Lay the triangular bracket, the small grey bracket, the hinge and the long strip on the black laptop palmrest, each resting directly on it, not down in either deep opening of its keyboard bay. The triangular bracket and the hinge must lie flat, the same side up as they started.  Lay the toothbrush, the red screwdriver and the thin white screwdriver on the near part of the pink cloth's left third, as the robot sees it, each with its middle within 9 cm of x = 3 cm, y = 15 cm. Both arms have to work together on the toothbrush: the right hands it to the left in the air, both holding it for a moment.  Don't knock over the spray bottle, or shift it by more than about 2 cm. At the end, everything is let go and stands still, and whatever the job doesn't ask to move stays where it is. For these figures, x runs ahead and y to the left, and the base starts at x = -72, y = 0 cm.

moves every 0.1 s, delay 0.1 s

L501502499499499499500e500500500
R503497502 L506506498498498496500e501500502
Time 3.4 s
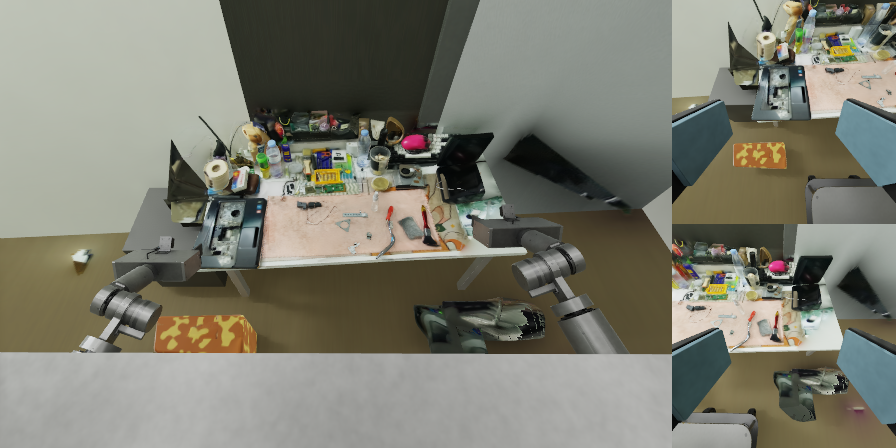C556 R601670368501567574600496502082e606633253 L401684355499568574600500501083e397636238 E500556

R503497502 L510512495496495491500e501500502
R502498501 L513518491493492487500e501500504
L516523488490490485500e501500505
L520526484488488483500e502500506
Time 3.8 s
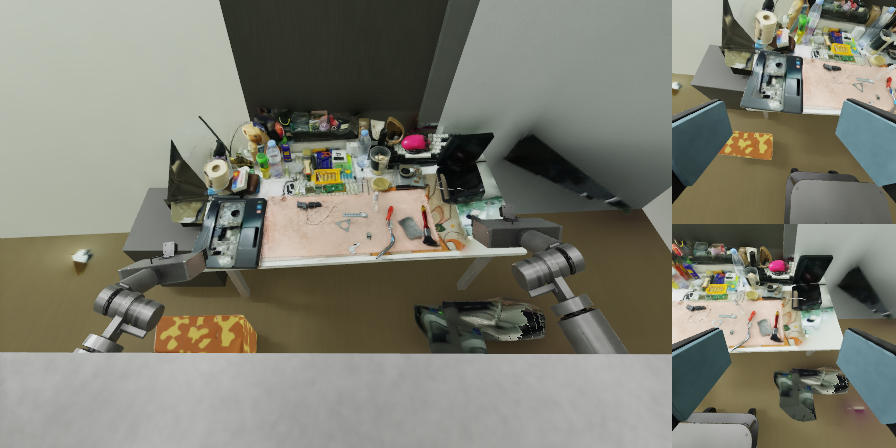C556 R601671368501567574600496502082e606633253 L404689352502572569599488509083e397636239 E500556

L523528481487486481500e502500506
L524530478485484480500e502500506
L526530475483482481500e502500508
L527528472482481481500e502500508
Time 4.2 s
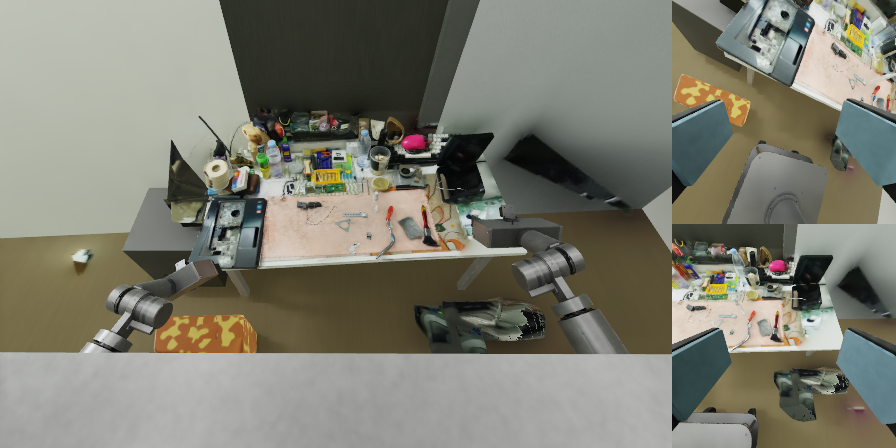C556 R601671368501567574600496502082e606633253 L414705342513585551584463541083e397636242 E500556

L528526469480481482500e502500508
L528523468479480484500e502499509
L528519468479480486500e502499508
L526516467479481487500e502499507
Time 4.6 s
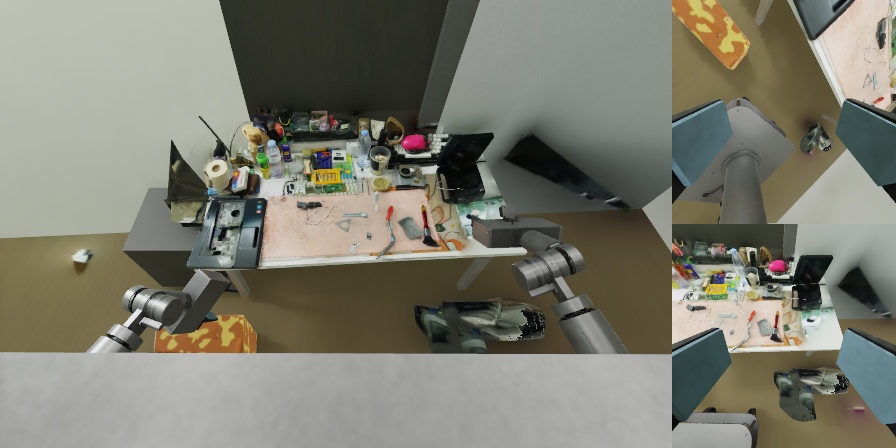C556 R601671368501567574600496502082e606633253 L426716328525593528553462576083e398636245 E500556

L524513469480482489500e502499506
L522510471481483491500e501499506
L520507474483485493500e501499506
L517505477485488495500e502499505
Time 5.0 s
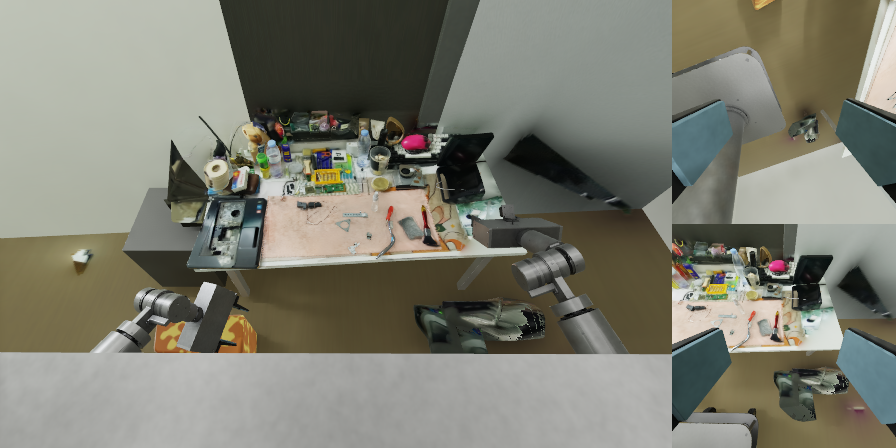C556 R601671368501567574600496502082e606633253 L436722314536593508523483596083e398635248 E500556

L514502481488490496500e502499504
L510501487491493498500e501500503
L506501493495497499500e501500503
L503499498e501500501
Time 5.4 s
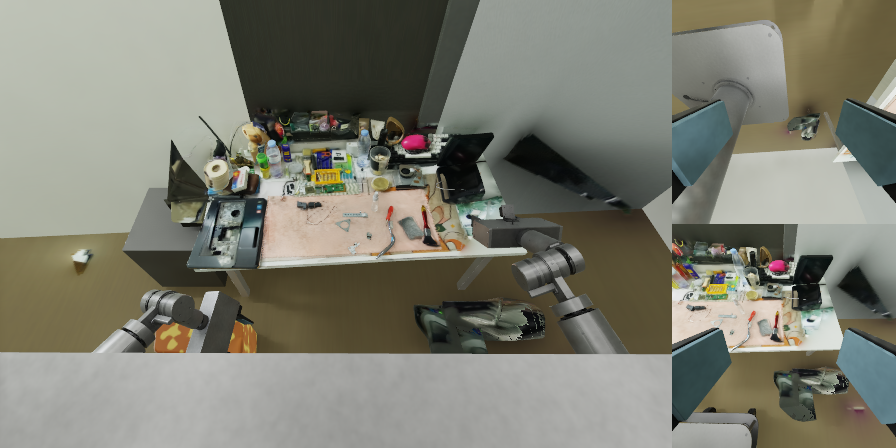C556 R601671368501567574600496502082e606633253 L440723306540591497509499600083e399635249 E500556

hold
hold
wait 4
R496503499499499500500e501500501
R485511497497496501500e502499503
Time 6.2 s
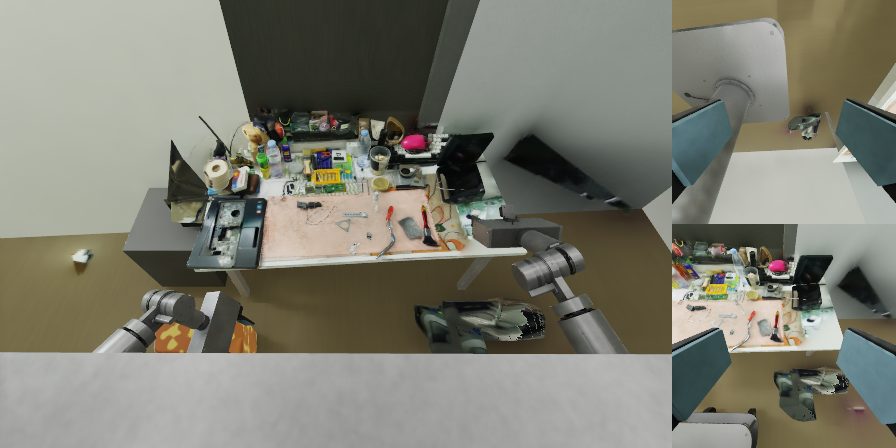C556 R601671368501568574600496502082e606633253 L441723306541591497509500600083e399635250 E500556

R473521494493493502500e503498506
R463532488490490502500e505496509
R458540481487488502500e507495511
R459548471484488502500e507494513
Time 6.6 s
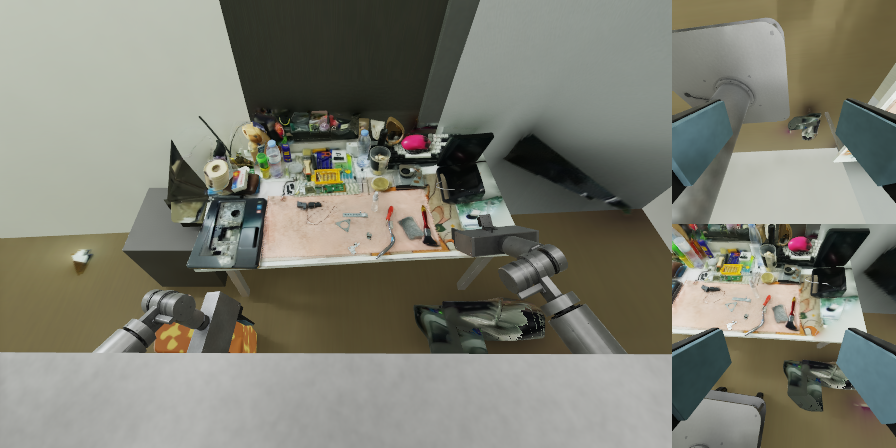C556 R590679365492574567599500512082e607632255 L441723306541591497509500600083e399635250 E500556

R464553463482488500500e507493514
R474557453479488498500e507493515
R486557446478490497500e507492514
R499554442478493496500e508492513
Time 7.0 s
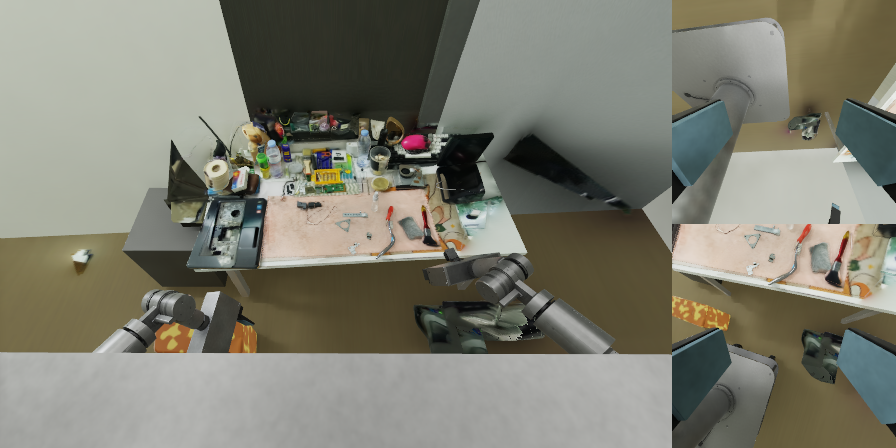C556 R573706345480591536595508531082e611629262 L441723306541591497509500600083e399635250 E500556

R513549441479495494500e507492513
R524542443480497493500e506493512
R531535447481499492500e505493511
R535527454484501492500e504494510
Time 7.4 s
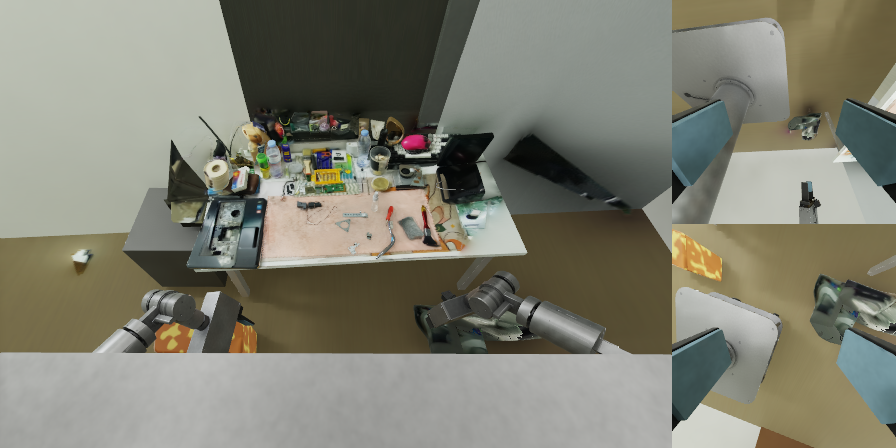C556 R579727319487599503593511534082e614626267 L441723306541591497509500600083e399635250 E500556

R536520462487502492500e505495508
R532514471490502493500e503495506
R524508480493502495500e502497504
R514504489496501497500e502498502
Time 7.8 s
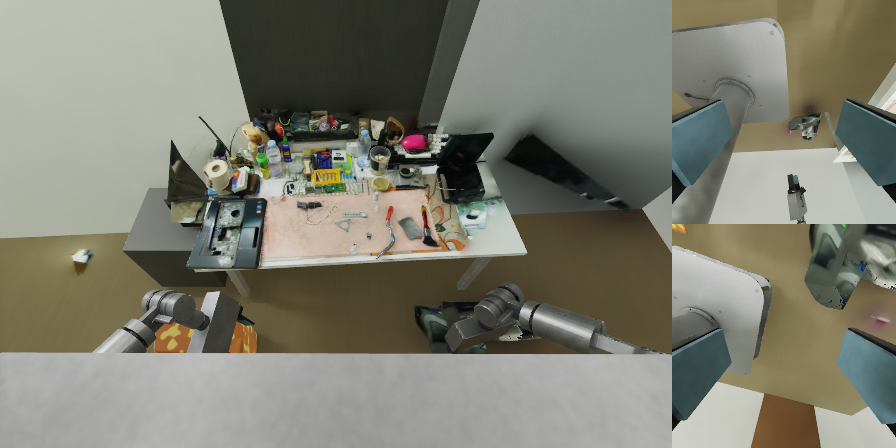C556 R591734304496599485595508530082e615624270 L441723306541591497509500600083e399635250 E500556

R505501497e501499501
hold
hold
hold
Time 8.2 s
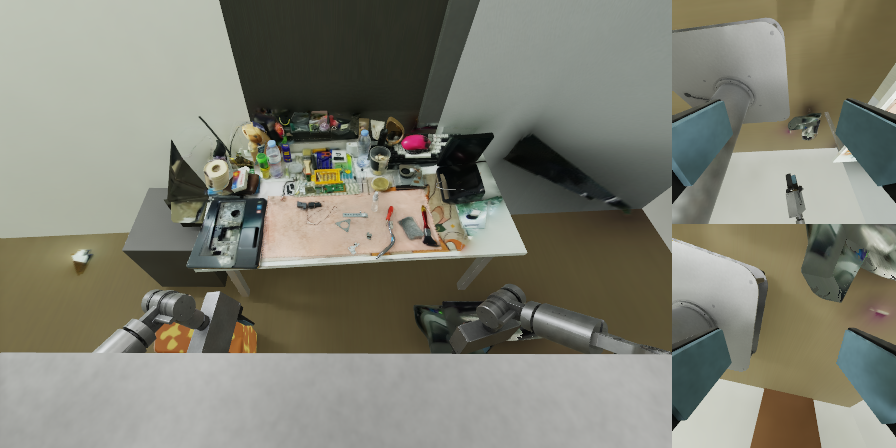C556 R595735301499598482596506529082e615624270 L441723306541591497509500600083e399636250 E500556

hold
Re493507489
Re492517481
R497501498e499522482
R500503497e501524484 L500502500
R502503493e499524483
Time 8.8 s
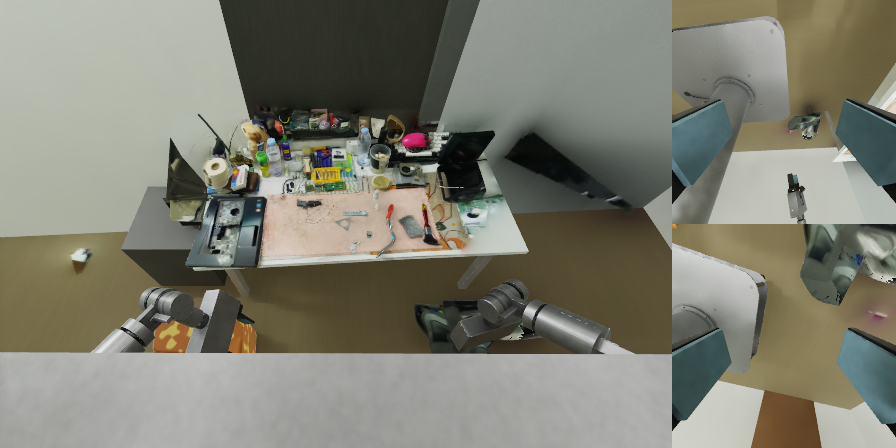C556 R593729306498599483596506529082e614623268 L440717308541591496509500600083e398633251 E500556

R502500492e499524482
R504497497e500523483 L499496501
R504495499e501521485 L499495500
R504494500e501519486 L500495500
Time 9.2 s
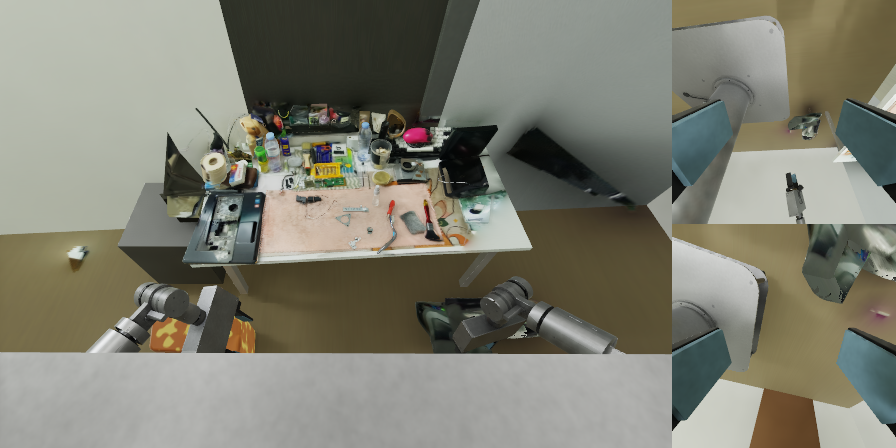C556 R591726301499598482596507528082e611626261 L439714308541591496511500599083e394635250 E500556

R504493500e501518488 L500493500
R504493500e501517489 L499493500
R503493501e501516490 L499494499
R503493501e500516491 L500494499
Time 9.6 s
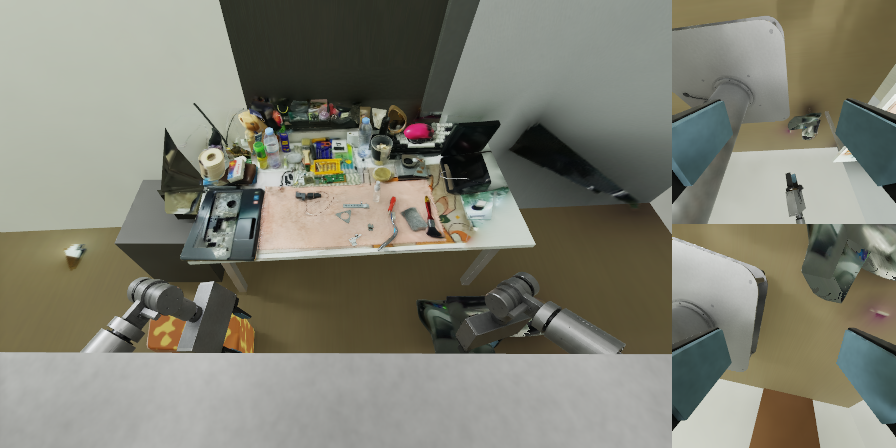C556 R595720301499598482595506530082e617627259 L442708305541591497508500600083e399634245 E500556

R502494500e500515492 L500494500
R502494500e499514493 L499495500
R502494500e500513494 L499495499
R501494500e499513494 L500494500
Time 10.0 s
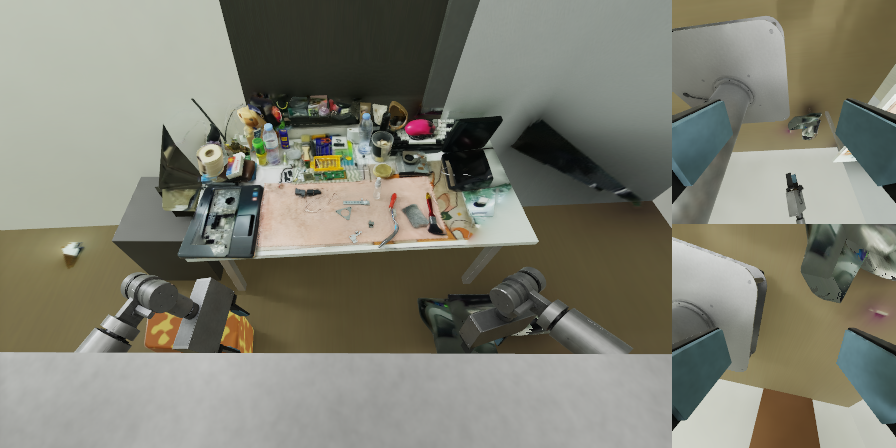C556 R594716302499598482595506529082e615629257 L441704306541591496509500600083e397636247 E500556

R501495500e499513495 L500495500
R501495500e499513495 L500496500
R501495500e499513496 L500495500
R500496500e498513496 L500495500
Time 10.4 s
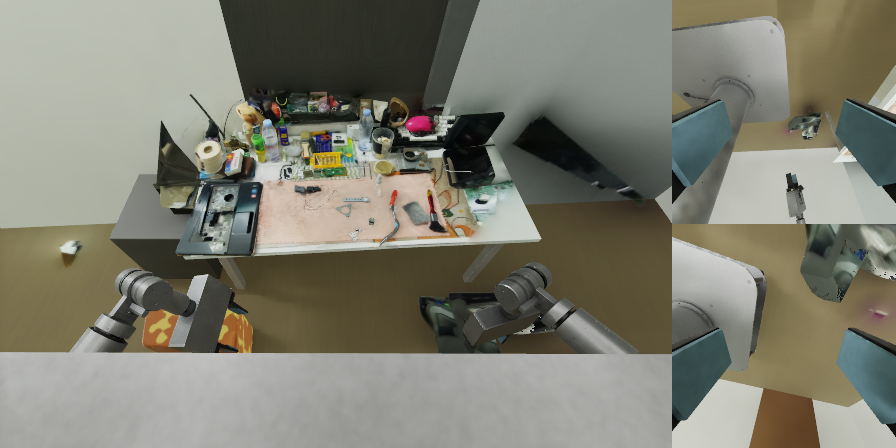C556 R595711300500598482595506529082e616629255 L442699304541591496509500600083e398635245 E500556

R500496500e498512496 L500496500
R501495500e498512497 L499496499
R501494500e498514497 L500495499
R500498500e498513497 L500497500
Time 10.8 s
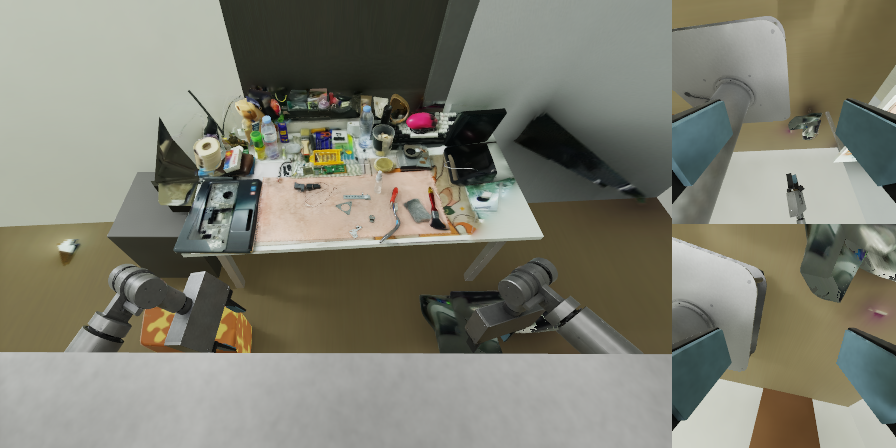C556 R598706301500598482595506530082e619629255 L445695304541591496509500600083e401635245 E500556

R500496500e498511498 L500496500
R501496500e498511498 L500496500
R501496500e498511498 L500495500
R500496500e497511498 L500496500
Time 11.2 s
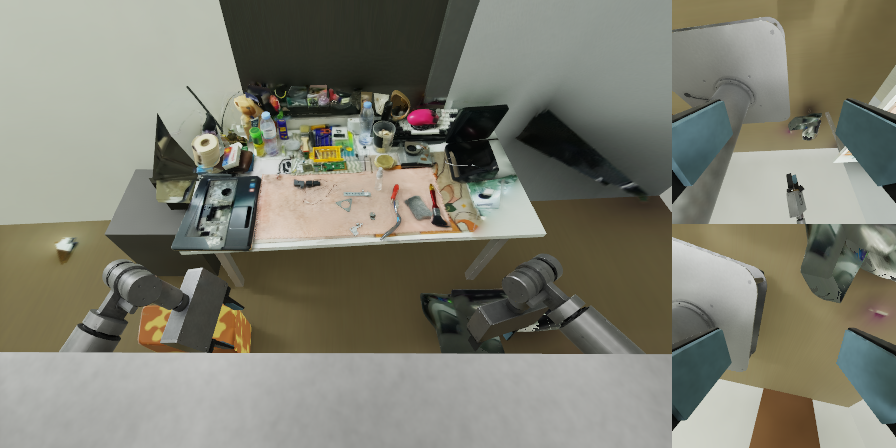C556 R595702305499598482596506529082e616629259 L441690310541591496510500600083e397635253 E500556

R500496500e497511499 L500496500
R500496500e498511499 L500496500
R501496499e497511499 L500497500
R501496499e497510499 L500497500
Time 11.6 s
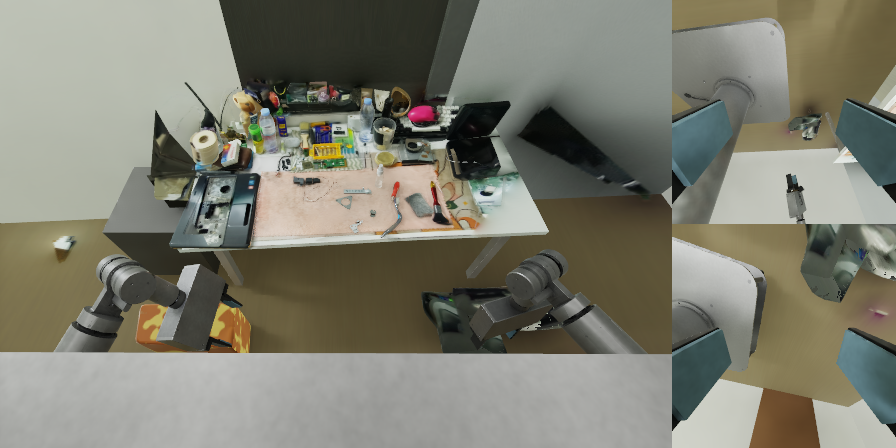C556 R592698300500598482595506529082e613629254 L438686304540591496509500600083e395635247 E500556

R500496500e497510500 L500496499
R500495500e496512500 L499495499
R500498500e497512500 L500498501
R501496499e497513500 L500497500
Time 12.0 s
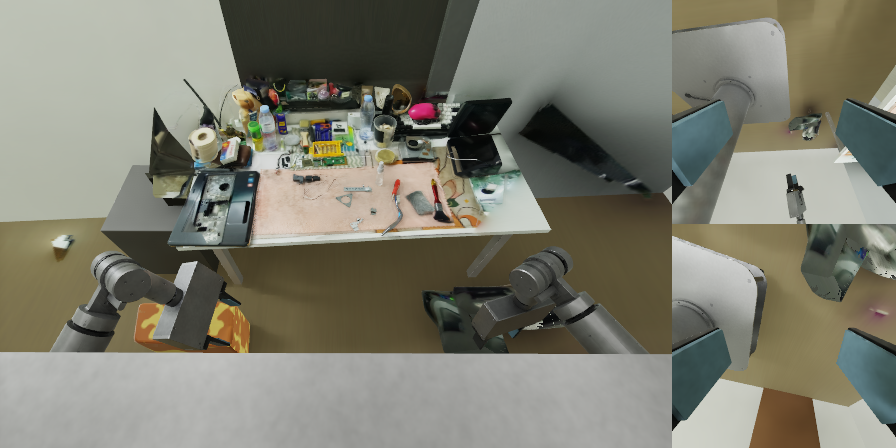C556 R597694301500598481595506530082e617629255 L442682304540591496509500600083e399634248 E500556

R500498501e496512501 L500498500
R500497500e496510501 L500496499
R500496500e496510501 L500496500
R500495500e496512502 L499496500
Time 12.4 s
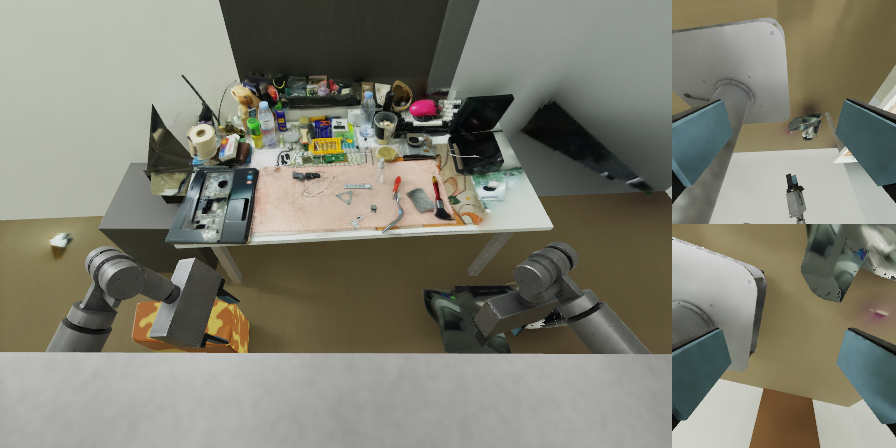C556 R594689293499598481596506528082e612628247 L440678299540591496510500599083e396633245 E500556

R500498500e496511501 L500498500
R500496499e496512501 L500496499
R500498500 L500497500
R500497500 L500497500
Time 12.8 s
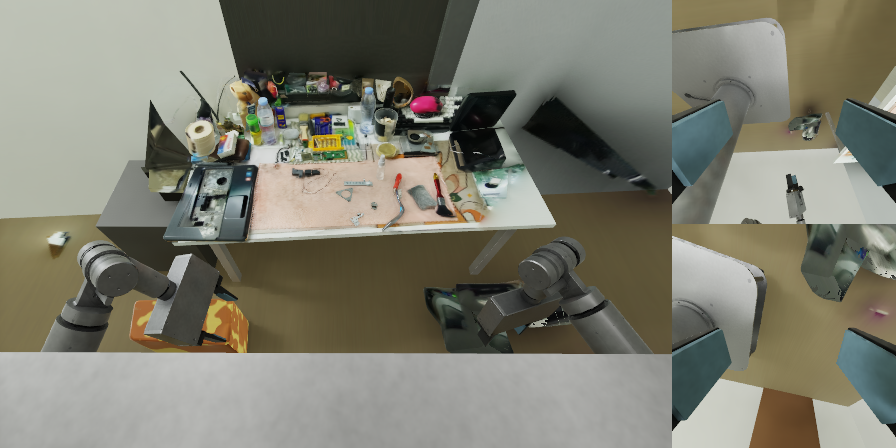C556 R595687300500598481595506530082e613630255 L441675304540591496509500600083e399634250 E500556

R501495500 L499496500
R500496500 L500496500
R500498500 L500498500
hold
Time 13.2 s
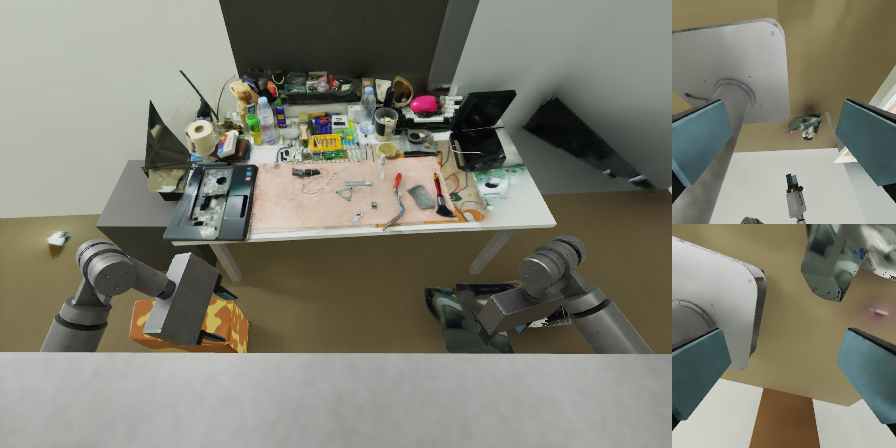C556 R595686300500598481595506530082e613630255 L441674304540591496509500600083e399634251 E500556

hold
hold
B505500502
B510499504
B515499505
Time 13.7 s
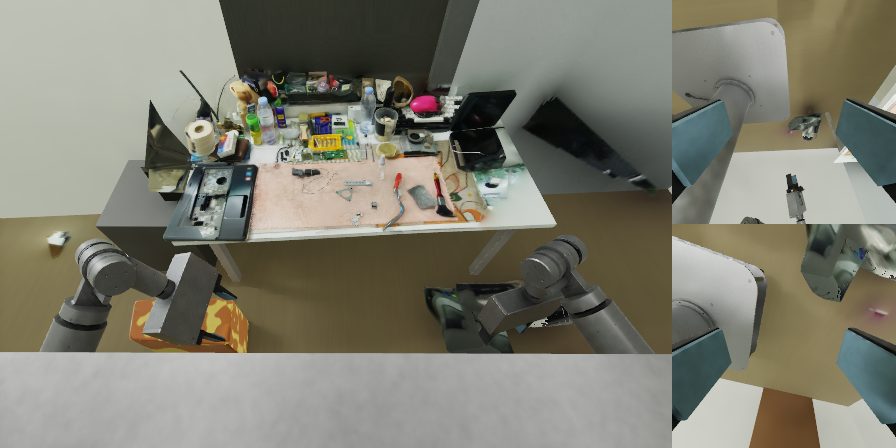C556 R595686301500598481595506530082e613630256 L441674304540591496509500600083e399634251 E500556

B518499506
B519499506
B519498507
B519498507
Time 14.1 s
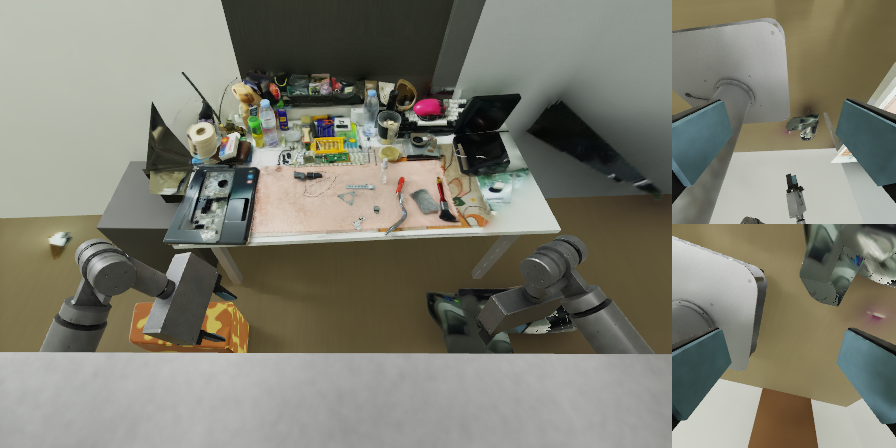C556 R596688304499598481596506528082e613631259 L441676310540591496510500599083e399636257 E500556

B518498507
B518498507
B518498506
B519498506
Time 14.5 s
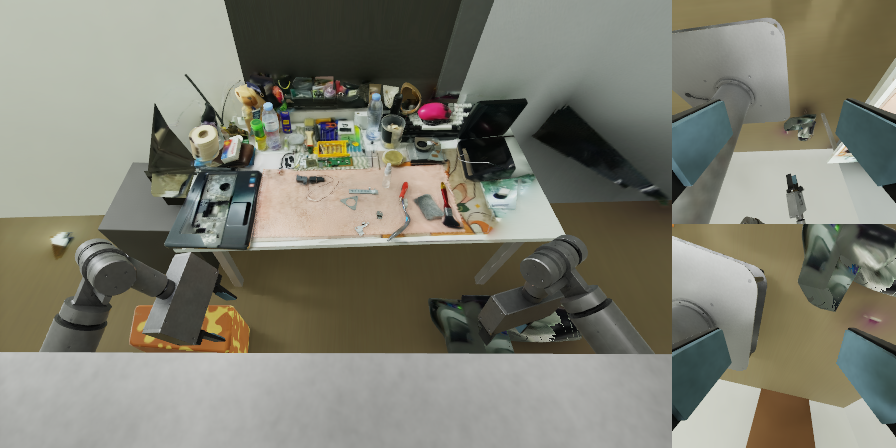C556 R597687299499598481596506529082e615631254 L443675305540591496510500600083e400635252 E500556

B519498507
B519498507
B519498507
B519498507
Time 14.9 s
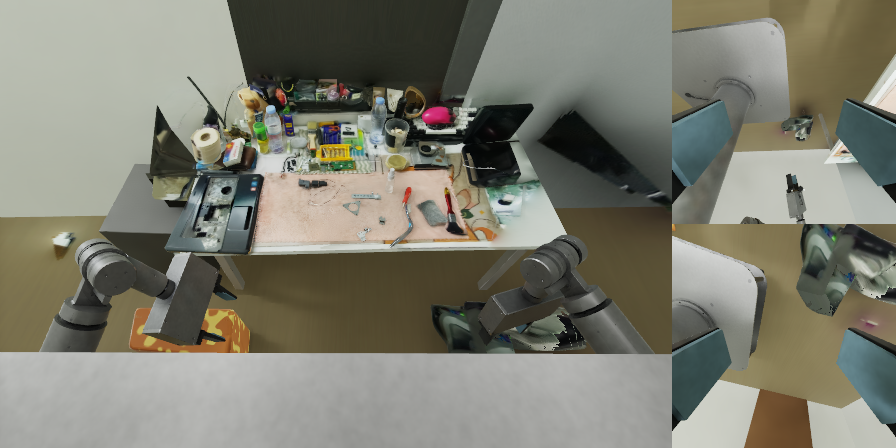C556 R600684303500598481595506530082e618627259 L446672307540591496509500600083e404632254 E500556

B519498506
B519498506
B518498506
B518498507
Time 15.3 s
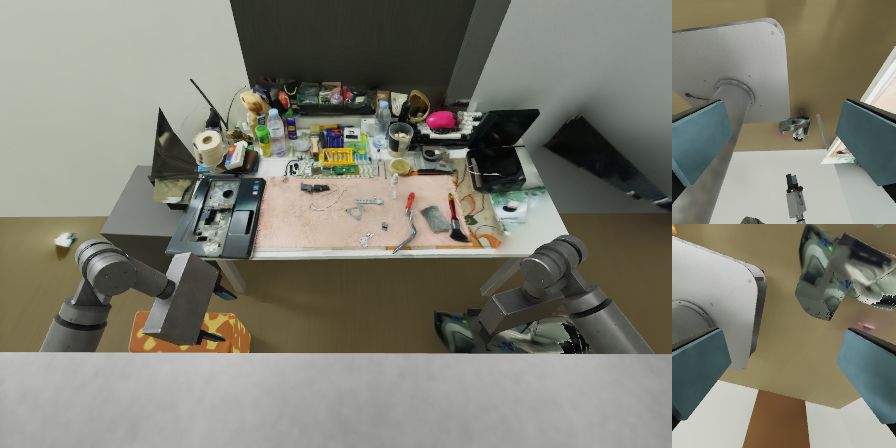C556 R594683302500598481595506530082e612627257 L440671305540591496509500600083e398631252 E500556

B518498507
B518498507
B519498507
B519498506
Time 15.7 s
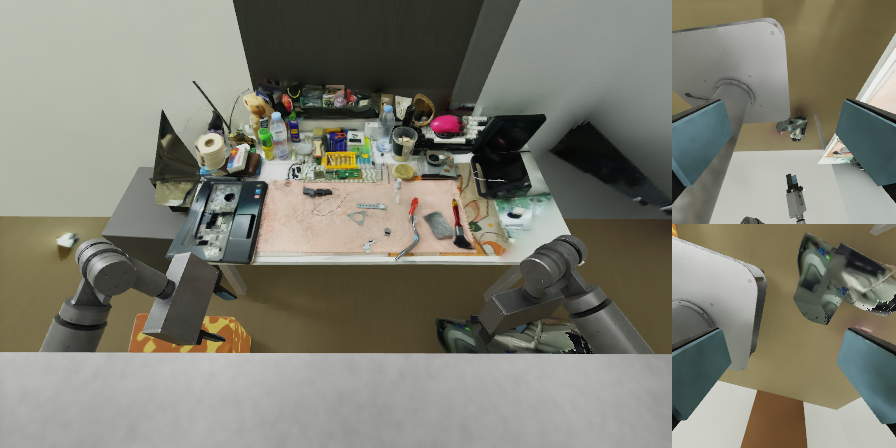C556 R595686299499598481596506529082e612630254 L440675304540591496510500600083e398635251 E500556

B519498506
B519499507
B519499507
B519499507
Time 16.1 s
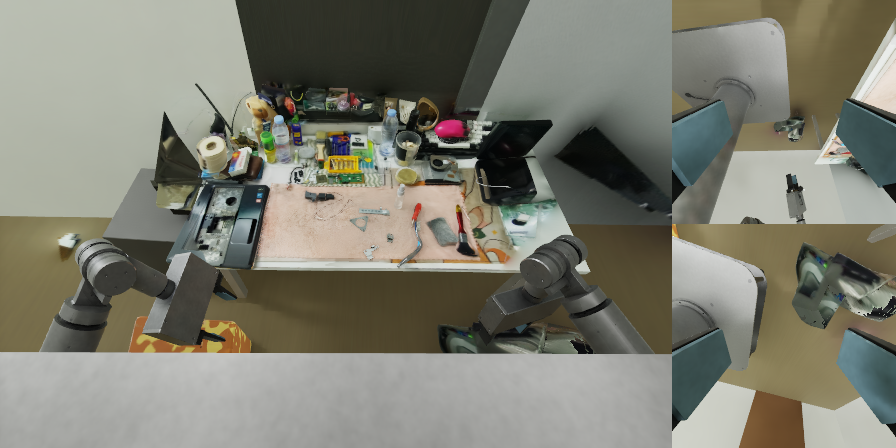C556 R596686300500598481595506530082e614630255 L441674303540591496509500600083e399635249 E500556

B518499506
B518499506
B518499507
B519499507
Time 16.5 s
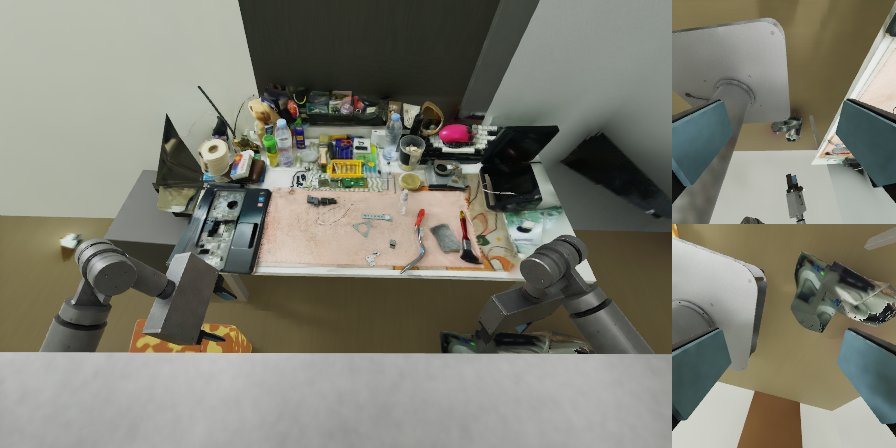C555 R594682301500598481595506529082e612626256 L439670305540591496509500600083e397630252 E500556

B519499507
B519499507
B519499506
B519499506
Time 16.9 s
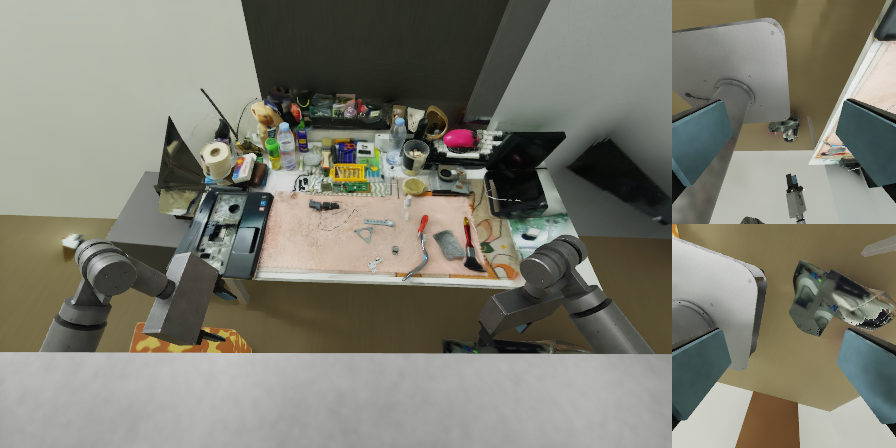C556 R596685301499598481596506529082e613628256 L441673306540591496510500600083e399633253 E500556

B519499506
B519500507
B519500507
B518500507
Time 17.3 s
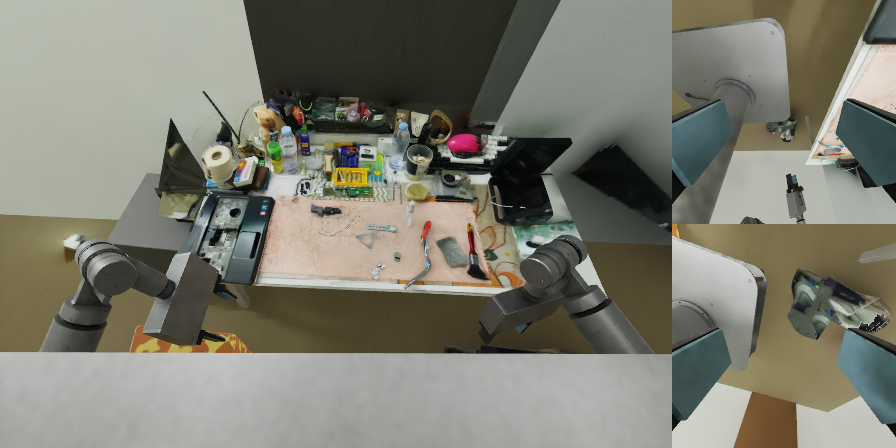C556 R596686303500598481595506530082e614630258 L442675307540591496509500600083e400635254 E500556

B518500507
B518499506
B519499506
B519499507
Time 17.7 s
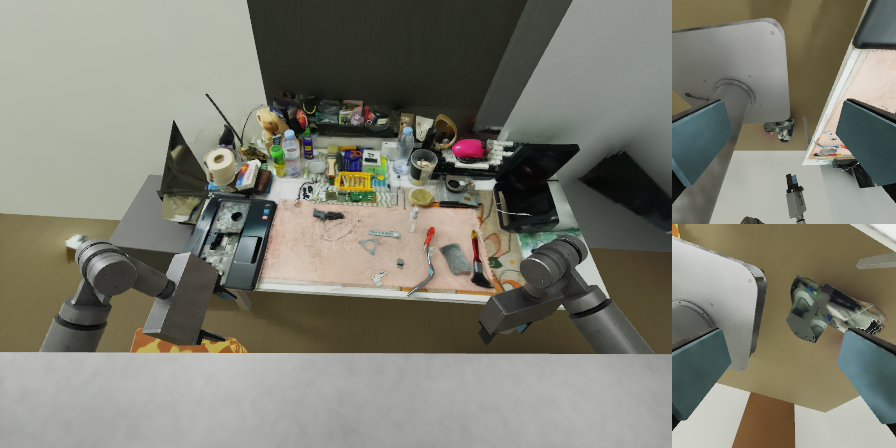C556 R595687301500598481595506530082e613630256 L441675305540591496509500600083e399635252 E500556

B519500507
B519500507
B519500507
B519499506
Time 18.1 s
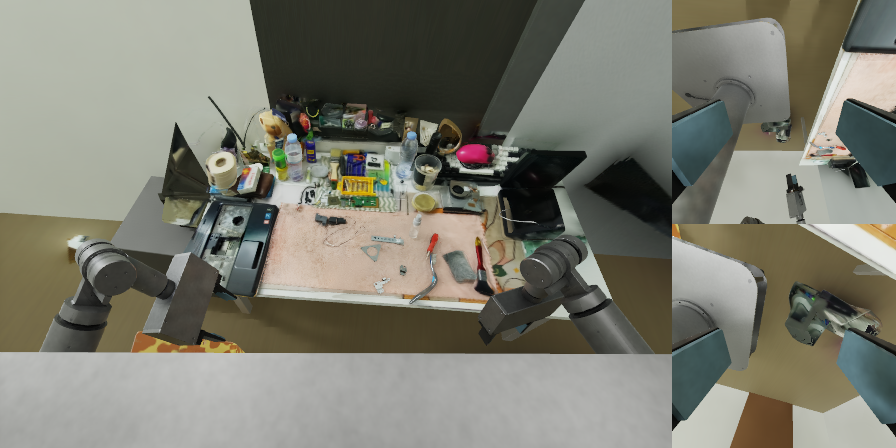C556 R594685302500598481595506529082e612628257 L440673306540591496509500600083e398633253 E500556

B519499506
B519499506
B519500507
B519500507
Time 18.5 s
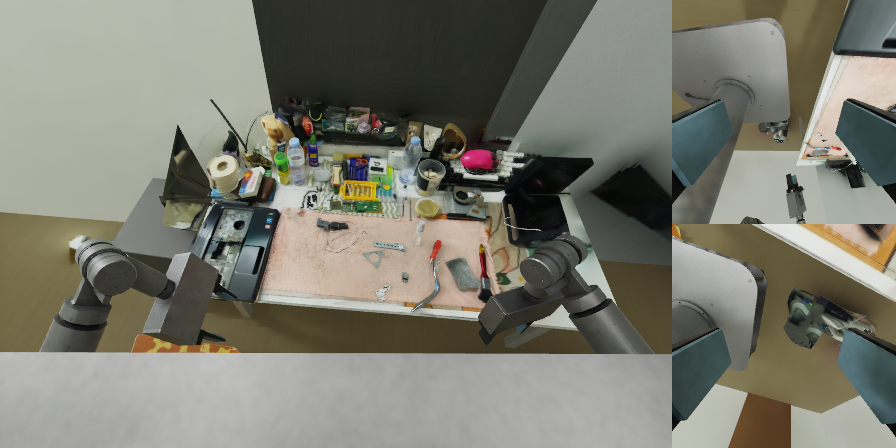C556 R595687302500598481595506530082e613630257 L440675306540591496509500600083e398635252 E500556

B519500507
B518499507
B518499506
B518499506
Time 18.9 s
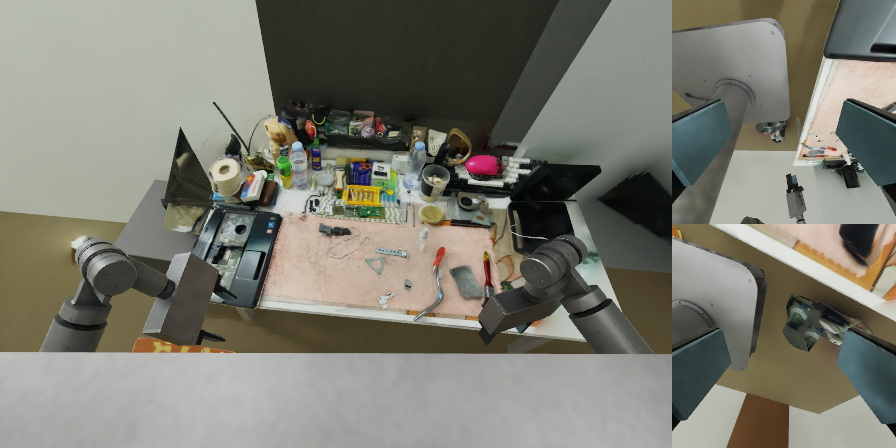C556 R594687302500598481595506529082e612630257 L440675307540591496509500600083e398635253 E500556

B519500506
B519500506
B519500507
B519499507
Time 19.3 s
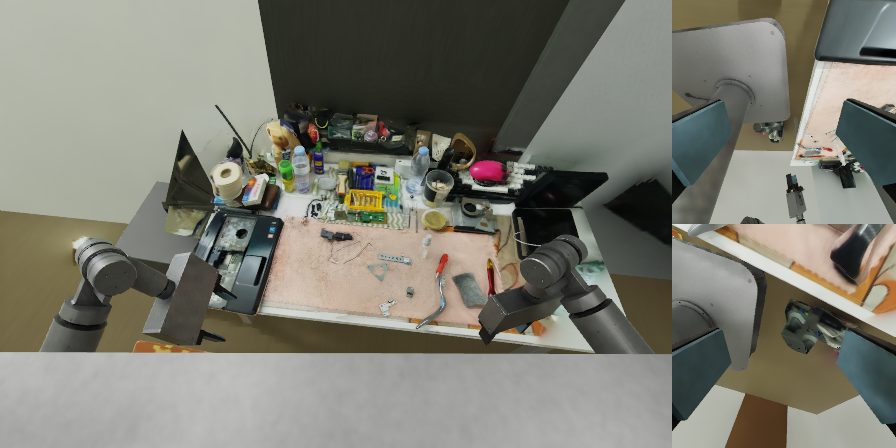C556 R596686301500598481595506529082e614630256 L441674305540591496509500600083e399634252 E500556

B519499507
B519499507
B519500506
B519500506
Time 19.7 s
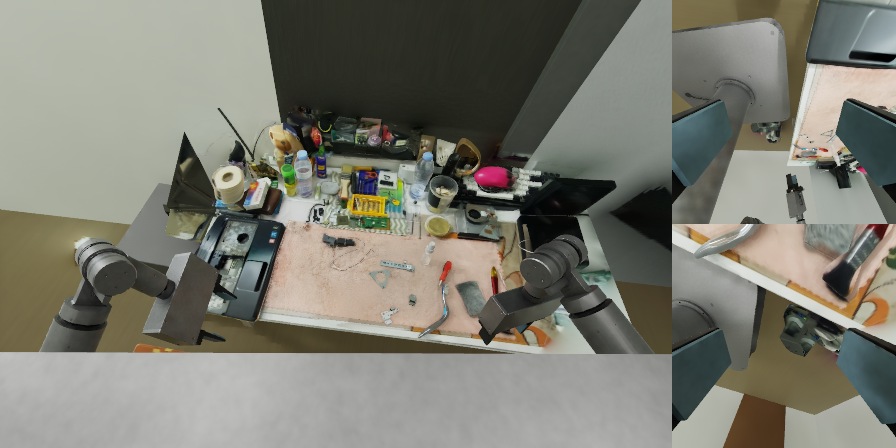C556 R595686300500598481595506529082e613630255 L440674305540591496509500600083e398634252 E500556

B519500507
B519499507
B519499507
B519499507
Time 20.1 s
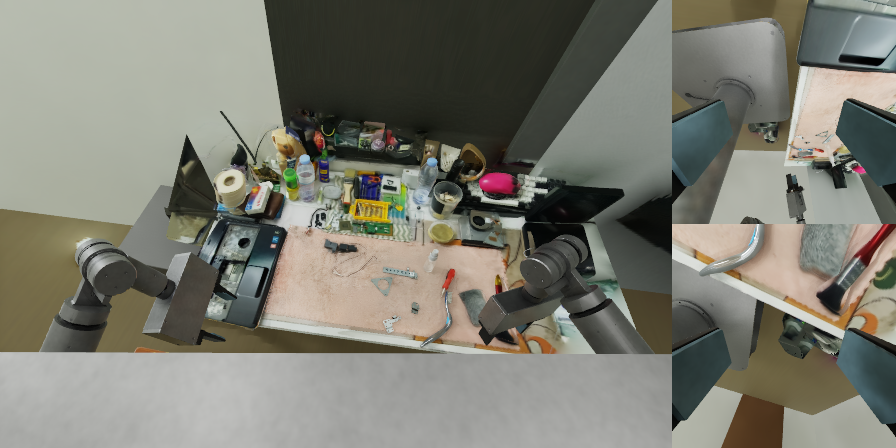C556 R598686305500598481595506529082e615630260 L443674310540591496509500600083e401635257 E500556

B518499506
B518500506
B518500506
B519500507
